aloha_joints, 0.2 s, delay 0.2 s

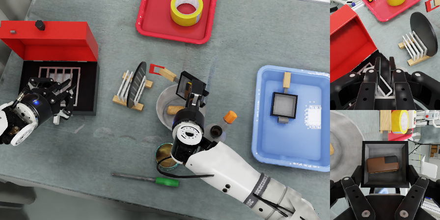R joints -46 -15 73 -89 98 -5 66, 498 -47 173, 83 5 -55, 55 -8 83, 76. L joints -97 62 -137 -117 -8 33 0, 429 271 225, 76 -23 -61, -46 -86 -24, 16. Camera 156 -42 1052, 30 6 -95, 21 -98 0
[-1.692, 1.076, -2.388, -2.049, -0.141, 0.578, 0.008, 0.18, -0.800, -0.255, 1.269, -1.552, 1.718, -0.092, 1.152, 0.86]

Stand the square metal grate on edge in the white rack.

[-1.154, 0.998, -2.062, -1.825, 0.190, 0.758, 0.463, 0.18, -0.776, -0.198, 1.425, -1.474, 2.045, 0.011, 1.246, 0.40]
